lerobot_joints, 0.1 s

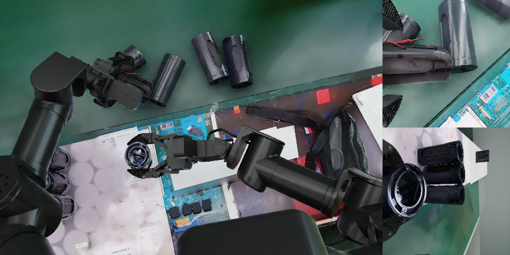R joints -11 -17 54 -74 -7 -9 27, 314 155 101, 21 92 -33, 97 -22 0, 60. L joints -54 23 -73 -45 -33 -22 -46, 532 135 59, 15 -26 -95, -70 66 -29, 96. Camera 156 39 1206, 17 -5 -98, -26 -97 0
{"right_j1.pos": -10.6, "right_j2.pos": -16.7, "right_j3.pos": 53.6, "right_j4.pos": -73.9, "right_j5.pos": -6.6, "right_j6.pos": -8.8, "right_j7.pos": 27.5, "right_grip.pos": 57, "left_j1.pos": -53.9, "left_j2.pos": 23.3, "left_j3.pos": -72.8, "left_j4.pos": -44.7, "left_j5.pos": -33.5, "left_j6.pos": -22.3, "left_j7.pos": -46.1, "left_grip.pos": 92}

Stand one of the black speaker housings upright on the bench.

{"right_j1.pos": -11.0, "right_j2.pos": -16.7, "right_j3.pos": 54.0, "right_j4.pos": -73.1, "right_j5.pos": -6.7, "right_j6.pos": -9.2, "right_j7.pos": 27.3, "right_grip.pos": 29, "left_j1.pos": -55.2, "left_j2.pos": 19.4, "left_j3.pos": -74.0, "left_j4.pos": -36.2, "left_j5.pos": -34.2, "left_j6.pos": -25.4, "left_j7.pos": -43.2, "left_grip.pos": 91}
